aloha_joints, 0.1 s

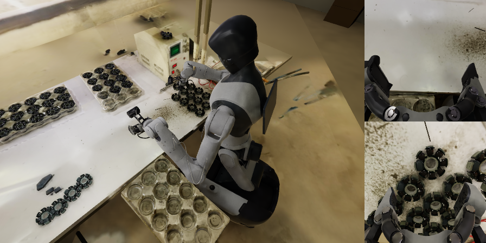R joints -43 -59 57 -89 -48 -1 88, 509 -209 110, 30 14 -94, 50 -87 2, 103. L joints 80 -54 -111 -124 38 -5 -77, 456 349 297, 77 -20 -61, -25 -97 0, 121. Camera -111 800 1182, 31 -53 -79, -87 -50 0
[1.390, -0.934, -1.933, -2.167, 0.661, -0.092, -1.343, 1.00, -0.758, -1.025, 0.991, -1.556, -0.833, -0.011, 1.528, 0.86]

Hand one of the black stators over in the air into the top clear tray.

[1.390, -0.934, -1.933, -2.167, 0.661, -0.092, -1.343, 1.00, -0.507, -1.042, 0.729, -1.289, -0.685, -0.080, 1.530, 0.85]
